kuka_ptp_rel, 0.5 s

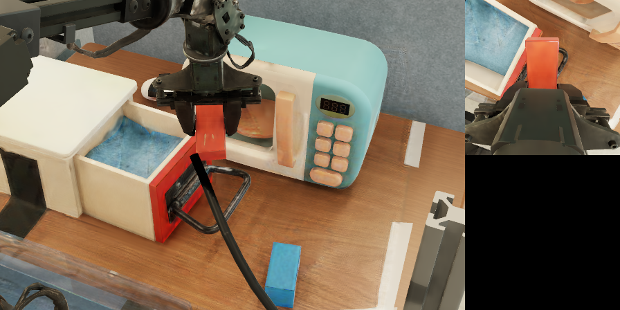R joints -4 -8 24 7 62 -37, 283 -13 138, 12 7 -99, 48 -88 0, 29. Camera -181 -267 543, 69 34 -64, 44 -90 0

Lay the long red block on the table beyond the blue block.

PTP_REL {A1 -15.77, A2 16.57, A3 -6.10, A4 -1.85, A5 -5.84, A6 -19.74}
GRIP(0.0)
